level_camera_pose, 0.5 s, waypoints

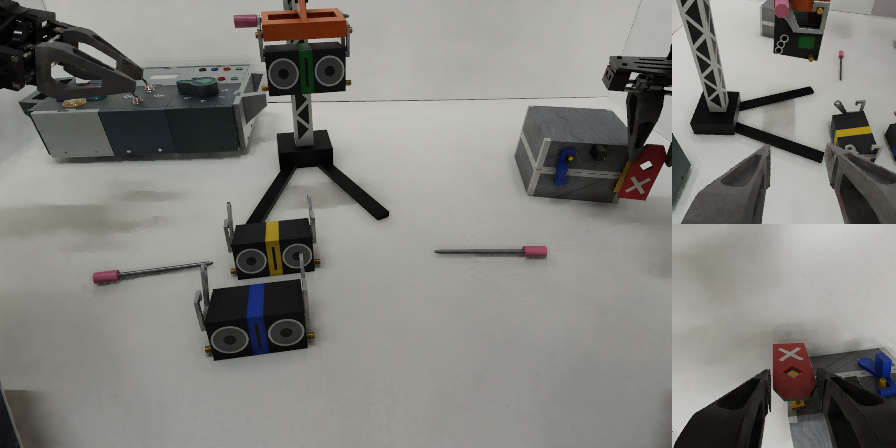R 357 221 414, 0 100 1, -95 0 31, 30. L -228 137 442, 92 36 15, 15 1 -99, 35. Camera 315, -1 61 79, 100 2 0
R589555353500600501405500531030 L443534360592536515515501401035

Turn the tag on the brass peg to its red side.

R589556354500600500403500524026 L443534360592536515516501401036
